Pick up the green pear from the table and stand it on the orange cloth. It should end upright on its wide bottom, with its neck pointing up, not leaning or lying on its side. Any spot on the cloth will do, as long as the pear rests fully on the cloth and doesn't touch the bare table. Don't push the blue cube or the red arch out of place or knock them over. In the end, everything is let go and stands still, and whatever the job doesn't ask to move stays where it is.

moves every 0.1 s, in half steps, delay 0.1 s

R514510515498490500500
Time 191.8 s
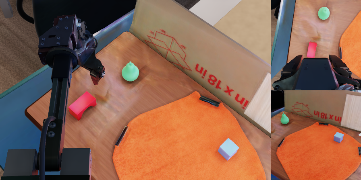C559 R475671363507599511415500552051

R527530527494478501500
R541540538492478502500
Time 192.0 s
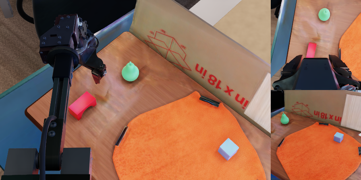C559 R477672365507599511411501546051

R547546543492482502500
R538540541494484501500
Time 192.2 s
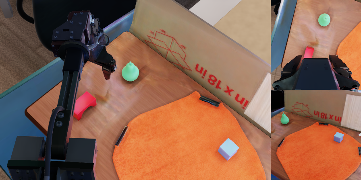C559 R482675369506599510408501540051

R538540541495484503500
R538542541495482503500
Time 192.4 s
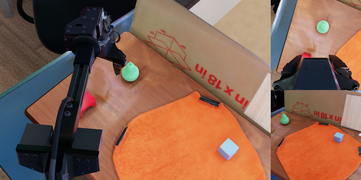C559 R486677374505599510406501535051

R537542537494484501500
R521532520494492501500
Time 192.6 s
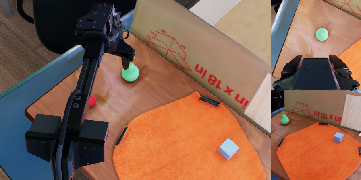C559 R490680378505599510405501530051

R513530513495492503500
R509530514495488503500
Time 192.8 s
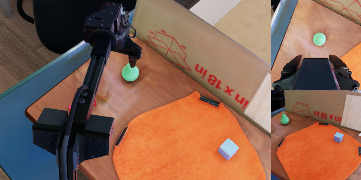C559 R492681380504599510404501529051

R512530516494490501500
R510528510494492501500
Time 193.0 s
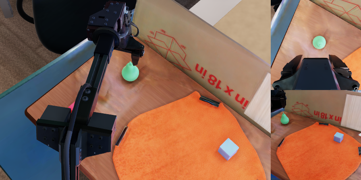C559 R493683382504599510404501526051

R506526507495492503500
R505524505495494503500
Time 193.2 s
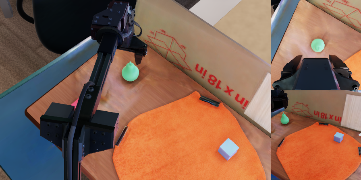C559 R494685383504599510403501524051

R505522505495494503500
R503522503494492501500
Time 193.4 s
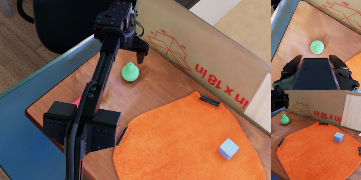C559 R496686384503599510403501523051

R503522503494494501500
R500518502494494501500
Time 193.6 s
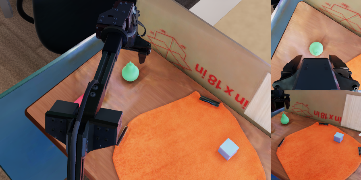C559 R496686384503599510403501522051

R500516498494496501500
R497514497495496503500
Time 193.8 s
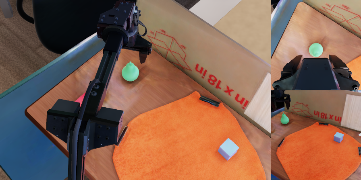C559 R496687385503600509402501522051

R495512497497496503500
R495510497
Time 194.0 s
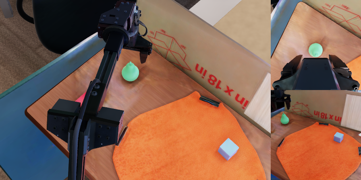C559 R497687385503600509402501522051

R495512495494496501500
R495510497
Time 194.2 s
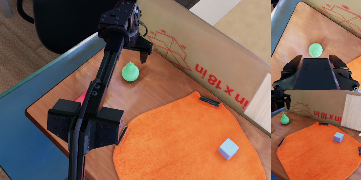C559 R497687385503600508402501521051

R496506499
R498504498
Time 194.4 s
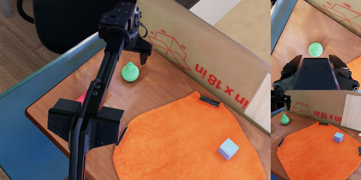C559 R497688384502600507402501521051

hold
hold
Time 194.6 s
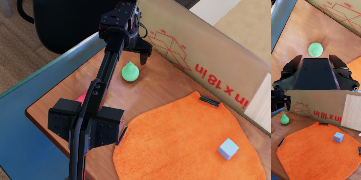C559 R497688384502600507402501521051

R498516500
R500532500
R500530502
R500528502
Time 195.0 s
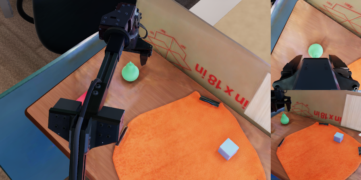C559 R497691385502600507402501521051

R500526502
R500522500
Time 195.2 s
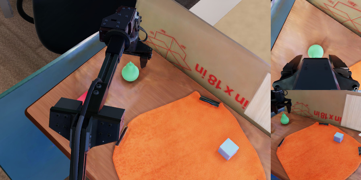C559 R497693385502600507402501521051

R500520500
R500518502
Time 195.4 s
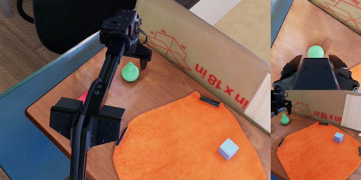C559 R497695385502600507402501521051

R500518502
R500520500
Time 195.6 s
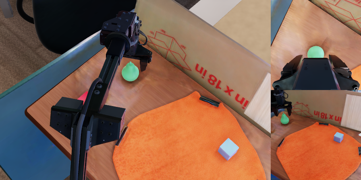C559 R497696385502600507402501520051

R500514500
R500506502
